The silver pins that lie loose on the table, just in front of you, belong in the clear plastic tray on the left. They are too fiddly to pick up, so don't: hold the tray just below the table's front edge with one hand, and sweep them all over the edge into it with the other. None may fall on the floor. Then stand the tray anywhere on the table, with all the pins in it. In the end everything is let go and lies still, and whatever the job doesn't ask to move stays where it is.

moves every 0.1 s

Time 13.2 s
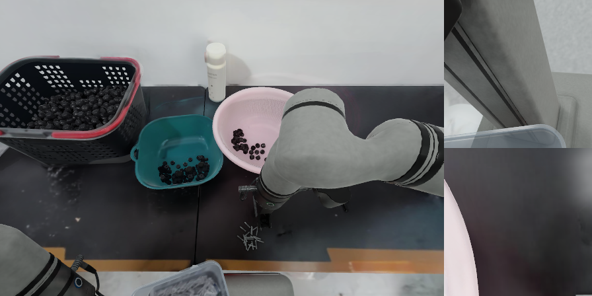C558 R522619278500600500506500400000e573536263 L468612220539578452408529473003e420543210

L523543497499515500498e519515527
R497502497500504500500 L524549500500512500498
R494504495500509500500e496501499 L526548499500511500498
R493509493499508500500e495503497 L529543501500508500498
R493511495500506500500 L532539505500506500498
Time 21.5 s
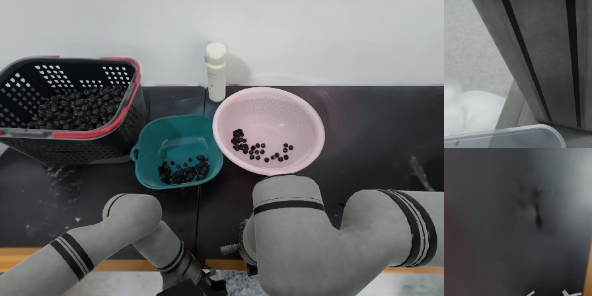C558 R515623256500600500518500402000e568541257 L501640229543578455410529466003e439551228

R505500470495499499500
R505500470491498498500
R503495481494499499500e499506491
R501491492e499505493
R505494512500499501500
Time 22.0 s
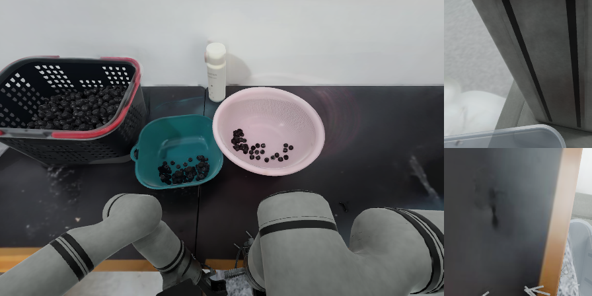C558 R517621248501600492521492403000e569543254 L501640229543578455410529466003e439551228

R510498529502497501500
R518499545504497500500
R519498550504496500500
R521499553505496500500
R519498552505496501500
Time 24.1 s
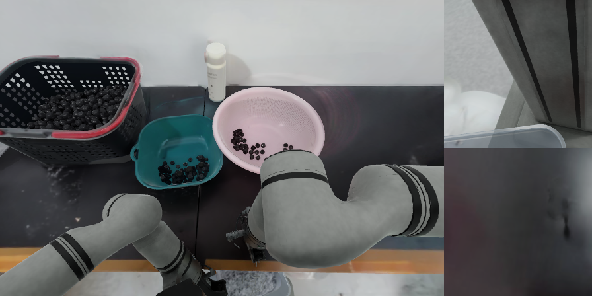C558 R517623262500600500525500403000e570538262 L501640229543578455410529466003e439551228

R510501475
R510501476499499500500
R510501477
R511501476495500498500
R511501474492500497500e503510486
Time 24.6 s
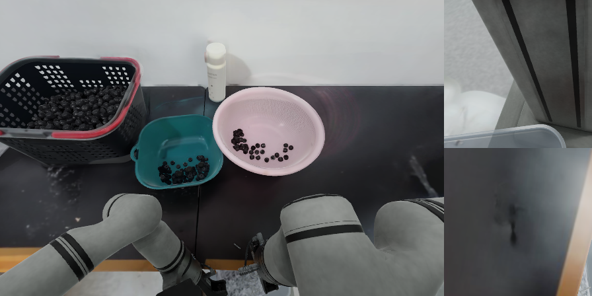C558 R522623250501600496527496404000e573540258 L501640229543578455410529466003e439551228

R507496483495500498500e501510487
R502492491
R491495509
R482499521502500500500
R474500528504500501500
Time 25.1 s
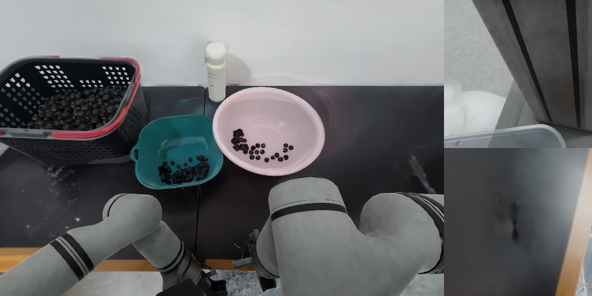C558 R519622253502600495526494404000e570541257 L501640229543578455410529466003e439551228

R471500529504499502500
R471500531504499502500
R471500531504500502500
R482503516
R494506501e495492508
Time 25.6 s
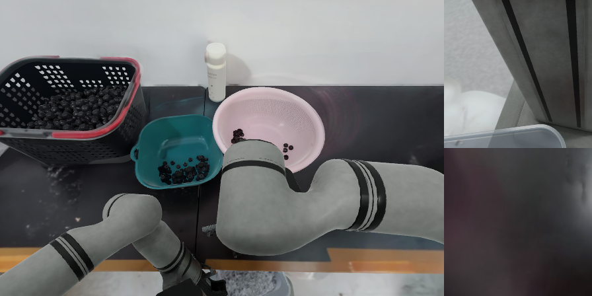C558 R507623265499600500526500404000e561537261 L501640229543578455410529466003e439551228

R502505490e501495506
R505501488
R506500482
R509501479500499499500
R510501478498499499500
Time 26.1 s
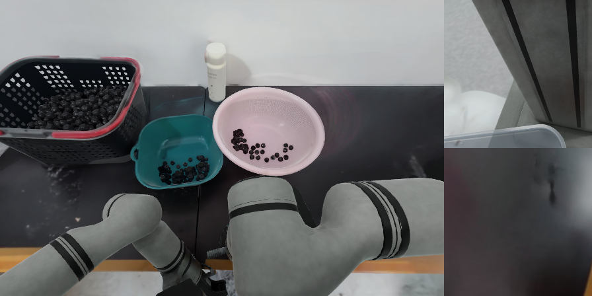C558 R510623257500600500527500404000e563537261 L501640229543578455410529466003e439551228

R509500477496499499500
R510500477494500498500
R510501477493500497500
R506496485495500498500
R502492492
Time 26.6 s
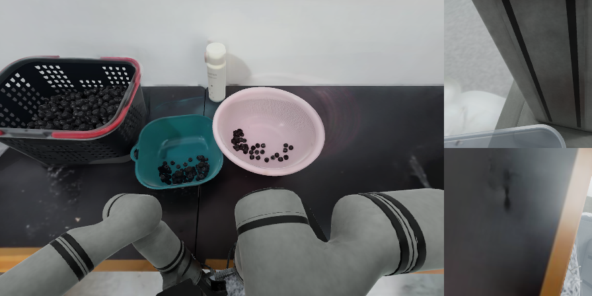C558 R514622247503600491528491404000e565539260 L501640229543578455410529466003e439551228

R511494509501503500500
R523497523503506500500
R535499535504510500500e538502498
R539499539504511501500e542503493
R543501540505512500500
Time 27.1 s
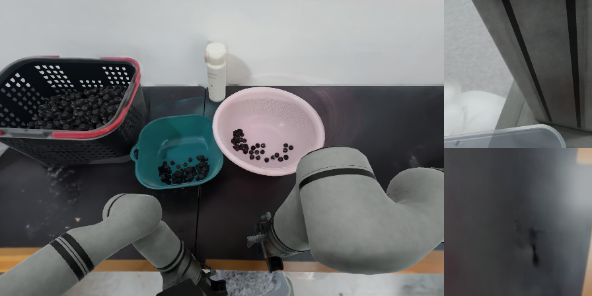C558 R527620261500600497516497401000e578539259 L501640229543578455410529466003e439551228

R542500539505512500500
R525500523503507500500
R510501507e506503495
R499500499e499505495
hold
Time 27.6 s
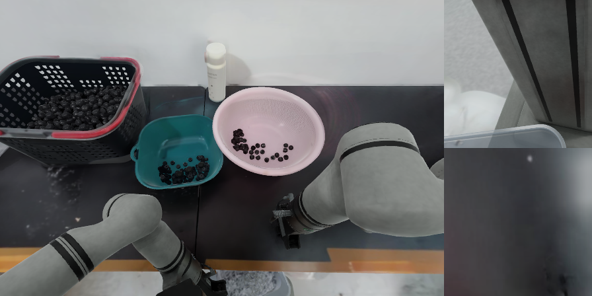C558 R535620269500600500508500400000e587538258 L501640229543578455410529466003e439551228

hold
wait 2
R506495500499501500514 L490500497500504500498
R512491501498502500510 L480500495500507500498
R522486502498503499523 L466501492500511501498
R526483502498503499516e517499493 L460501490500513501498
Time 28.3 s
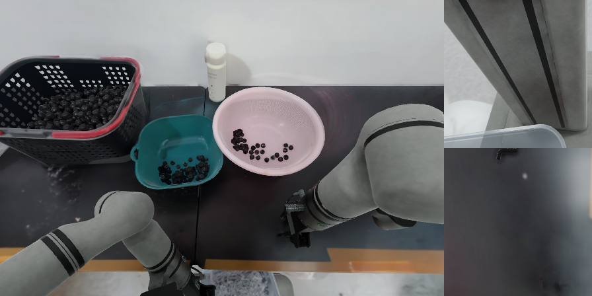C558 R540615269499600498505498400020e592536258 L492640226537578450407530478003e435550230

R528482502497503499526e517499491 L457500489499514501498e480491511
R528483500497504499518 L457500490500514501498e481490512
R528482501497504499527 L462487494500511501498
R528482501497504499519 L468473495500509501498
R517490501499502499511 L480459496500505500498
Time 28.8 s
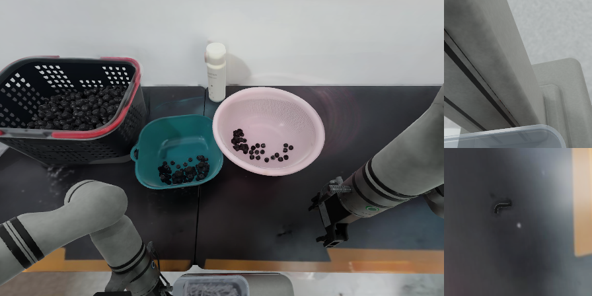C558 R553606270500600493499493400057e600534255 L474632222525579444404529498003e425544232

R507498500 L487450497
L492447499
Re498503498 L491447500
Re498504498 L493460517499499500498
L497473536500498500498
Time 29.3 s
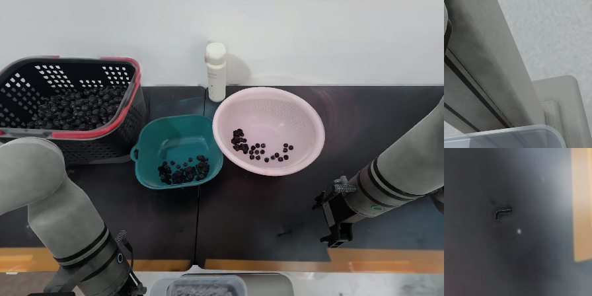C558 R554606270500600493499493400058e600534255 L471608226526578443405530497003e417538235

L501490552501497501498
L503499553500497500498
L505502556501496500498
L508501555501497500498
L507509545501498500498
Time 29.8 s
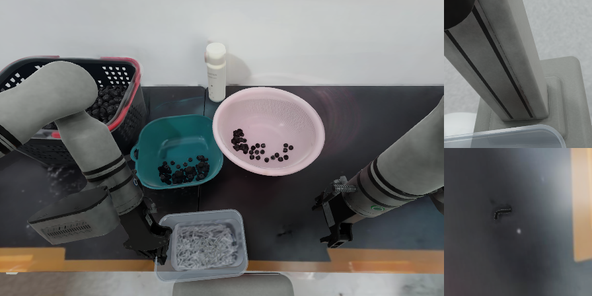C558 R554606270500600493499493400058e600534255 L472608253529578445405529491003e424533254

L506517534501498499498
L503515517
L502508506
L501504500
L499504501
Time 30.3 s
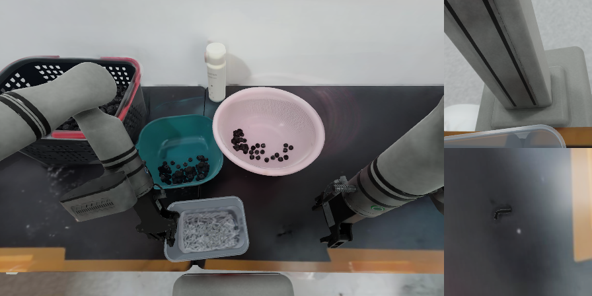C558 R554606270500600493499493400058e600534255 L474613259530578446405530490003e430532259

L499502501
hold
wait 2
L500500501500500501514
L500501501500500501512
L498497503500500500521
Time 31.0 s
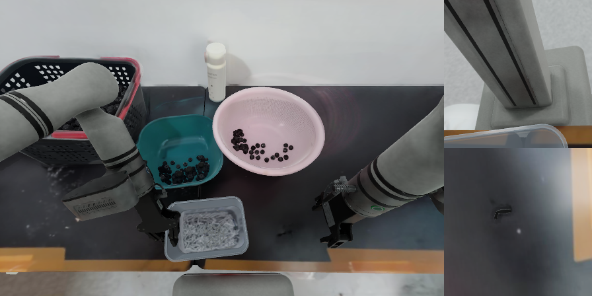C558 R554606270500600493499493400058e600534255 L474613260530578445405530490016e430532260

L496494505500500500514
L491484513500500501521
L488476518500500501515
L483473519501499501521
L478473516500499501515
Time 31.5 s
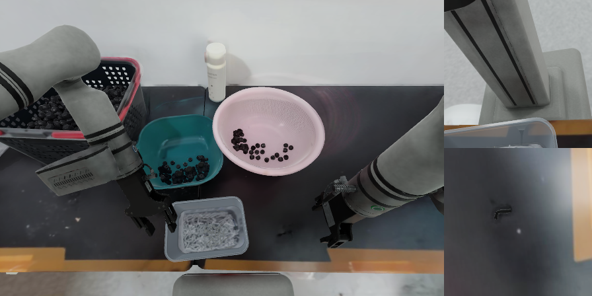C558 R554606270500600493499493400058e600534255 L469603266530578445405530490048e428527263

L479479510500500501514
L484485507501500501507
L491493503
L496498502
L498500500
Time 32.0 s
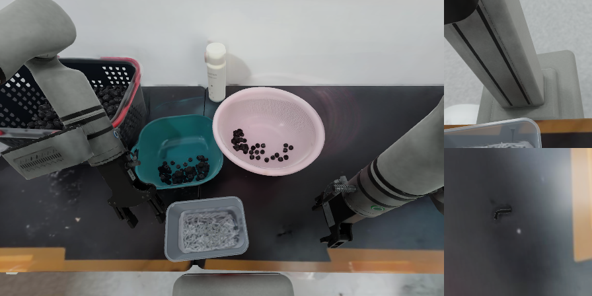C558 R554606270500600493499493400058e600534255 L464598268530578446405530491057e426523265

L498500500
L497500500
L497501501
L497501500
L498501500
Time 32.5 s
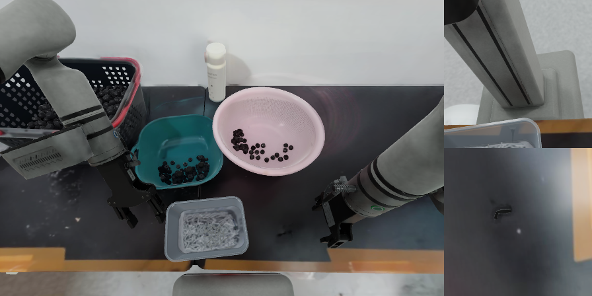C558 R554606270500600493499493400058e600534255 L464597268530578446405530491057e426523265

L498501501
L498501500
L498501500
L498501501
L497501500
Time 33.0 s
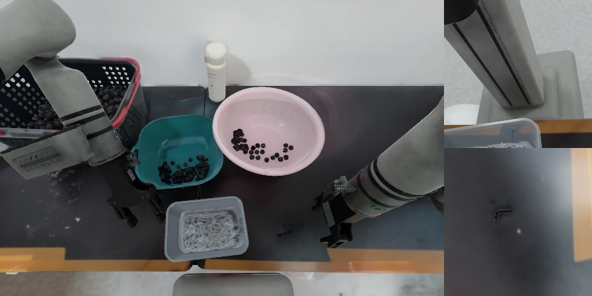C558 R554606270500600493499493400058e600534255 L464598268530578446405530491057e426523265

L498501500
L498501501
L498501501
L498501500
L498500500
L498501501
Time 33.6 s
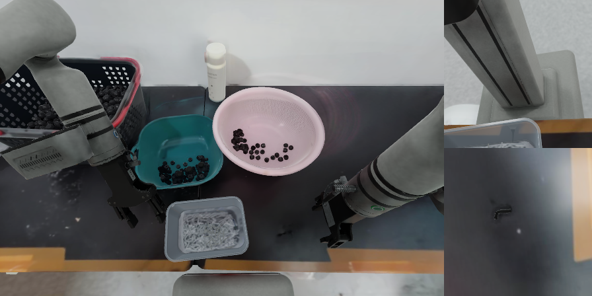C558 R554606270500600493499493400058e600534255 L464597268530578446405530491057e426523265

L497501500
L498501500
L498501501
L497501501
L498501500
L498500500
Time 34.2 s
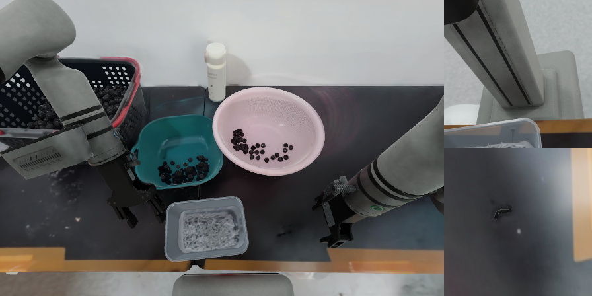C558 R554606270500600493499493400058e600534255 L464597268530578446405530491057e426523265

L498501501
L497501500
L497501500
L498501501
L497501501
L498501500
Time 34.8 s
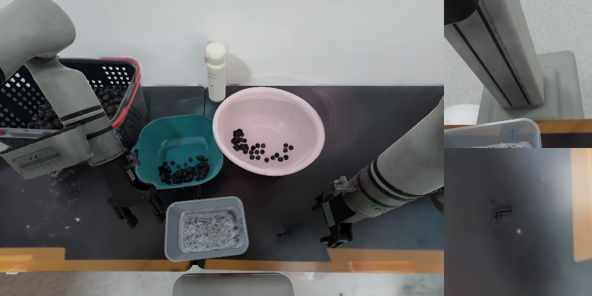C558 R554606270500600493499493400058e600534255 L464597268530578446405530491057e426523265

L498501501
L498501501
L498501500
L498500501
L498501501
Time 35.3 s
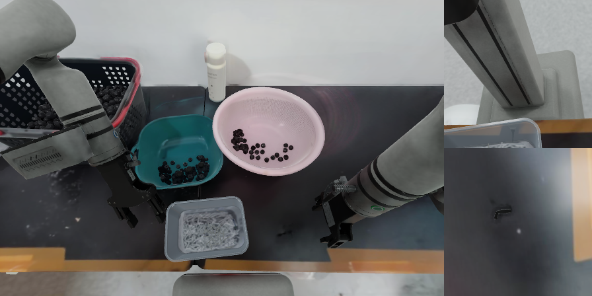C558 R554606270500600493499493400058e600534255 L464597268530578446405530491057e426523265

L498501500
L498501501
L498501501
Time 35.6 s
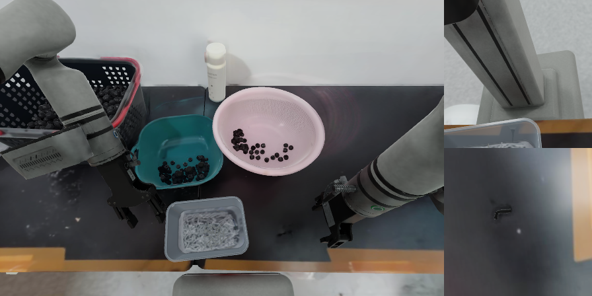C558 R554606270500600493499493400058e600534255 L464597268530578446405530491057e426523265

done
